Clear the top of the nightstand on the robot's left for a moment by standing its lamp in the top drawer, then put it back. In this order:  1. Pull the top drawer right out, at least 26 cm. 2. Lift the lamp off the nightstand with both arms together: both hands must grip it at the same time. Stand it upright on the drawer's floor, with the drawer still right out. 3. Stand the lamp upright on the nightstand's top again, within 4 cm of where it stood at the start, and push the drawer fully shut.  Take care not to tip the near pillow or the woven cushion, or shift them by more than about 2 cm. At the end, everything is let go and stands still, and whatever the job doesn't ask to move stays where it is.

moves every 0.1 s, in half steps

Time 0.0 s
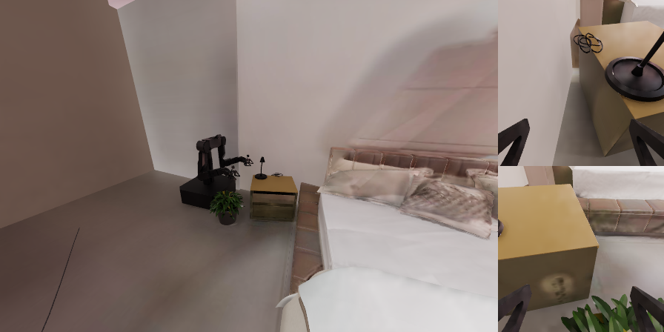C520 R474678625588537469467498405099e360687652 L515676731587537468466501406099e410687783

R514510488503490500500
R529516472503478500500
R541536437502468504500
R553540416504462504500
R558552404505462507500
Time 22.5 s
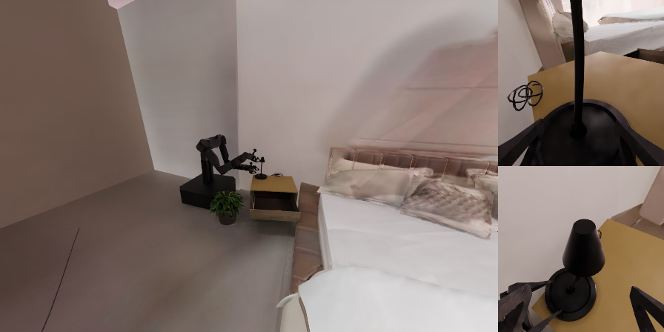C520 R531639667578547541546500411098e429658633 L532682685584508446446519418070e435684763

R501502496 L503498497
R501502496 L503498497
R501502496 L503498497
R501500499 L503498497
L504496498
L503496500
hold
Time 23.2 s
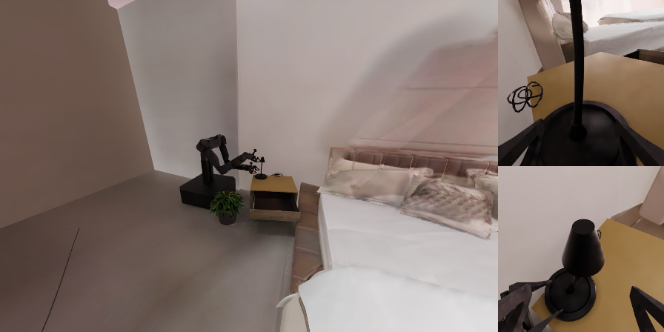C520 R531639666578547541546500411098e429658633 L532681684584508446446519418070e436683763

hold
hold
R516508506 L514502491500500500494
R534518513 L528502482500500500494
R543526524 L537502474500500500490
R544530529 L536502473500500500493
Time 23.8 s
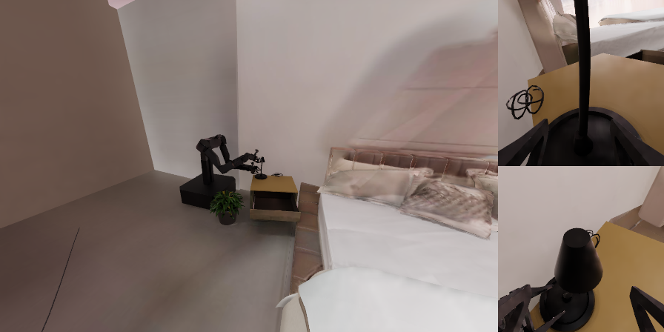C520 R537641668579546541546500411098e431656634 L537681683584507446446521418061e440682761

R539532528499498504495 L530508471500500503491
R536532523499498504495 L526508469500500503495
R531526520499500501494 L524506474499500501493
R528524520 L523504475499500501495e533482487
R515516516500498503460e510486498 L512506484500500503460e522488493
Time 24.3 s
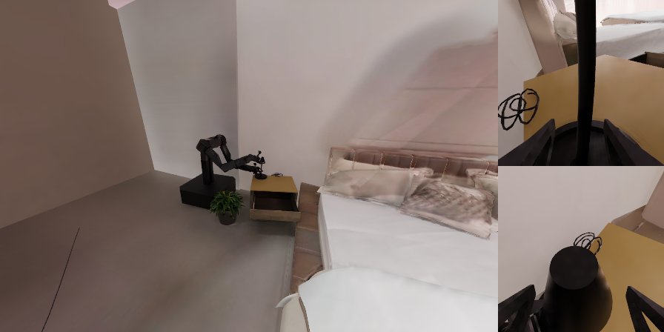C520 R546647673578547541546500411083e437652638 L545682677584507447447518417040e448678756

R506508508500498503460e505488494 L500502489503502500460
R500502500499500501460 L500506503500500500467
R497504500497500500460 L496508499501502501487
R497502500499500499460 L496508499501500501488
R497502500500500500460 L496506499501500501488
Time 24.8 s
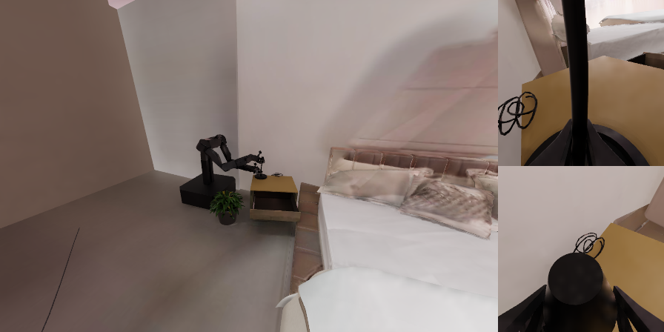C520 R547647674578547541546501411064e438650638 L545682676584506447447519418012e449677755

R497504503 L496508499
L497506500
L497504500
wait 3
R500482500 L499486499
R500466500 L500470500
R500452497 L500450497
R501434496 L500434494496500496490
R504416484502498491490 L502420483494500492490
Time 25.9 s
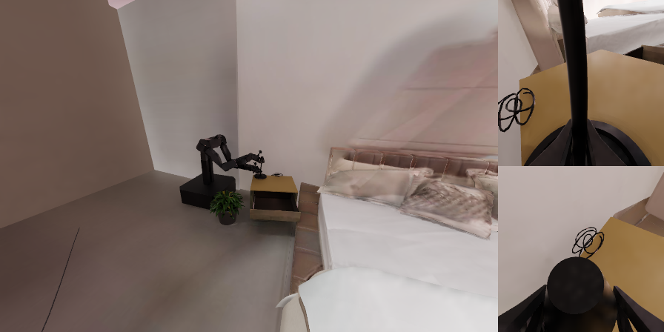C520 R546646674575552540546501411064e439649636 L544680676584513447445520419012e449677755

R505406472502498489490e514460473 L506406470493500490490
R506408449504500490490e508458461 L508410447493500490490e536474470
R507414433502502489490 L507416428493500490490e541468456
R507428425504502490490 L507430422494502492490
R507440419504502493490 L501442416495502493490
